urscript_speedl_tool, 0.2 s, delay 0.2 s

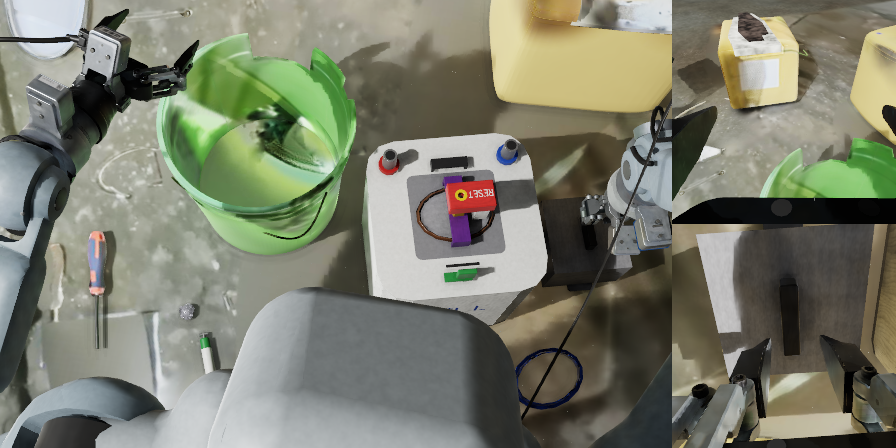R 424 1301 448, -1 100 10, -100 0 -9, 34. L -219 931 583, 41 30 86, 90 0 -44, 101. Camera 1450, 0 95 32, 100 0 0

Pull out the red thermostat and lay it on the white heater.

speedl(in_tool([0.000, 0.000, 0.000, 0.00, 0.00, 0.00]), a=5) # right
rq_move(167) # right
speedl(in_tool([0.000, 0.000, 0.000, 0.00, 0.00, 0.00]), a=5) # left
rq_move(0) # left
